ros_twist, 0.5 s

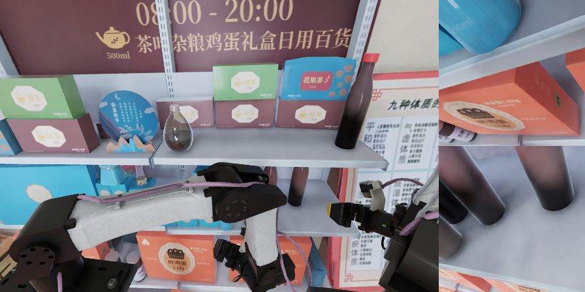R 325 -326 -143, 75 52 -40, 39 -84 -38, 94. L 281 -4 -308, 78 44 -45, 16 -83 -53, 87. Camera -152 -37 311, 87 13 -47, 13 -99 -3

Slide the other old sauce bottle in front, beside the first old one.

right_twist: {linear: {x: 0.132, y: 0.026, z: -0.060}, angular: {x: -0.28, y: -0.29, z: 0.03}}
right_gripper: {position: 0.094}
left_twist: {linear: {x: 0.003, y: 0.000, z: 0.002}, angular: {x: -0.01, y: 0.00, z: 0.00}}
left_gripper: {position: 0.086}
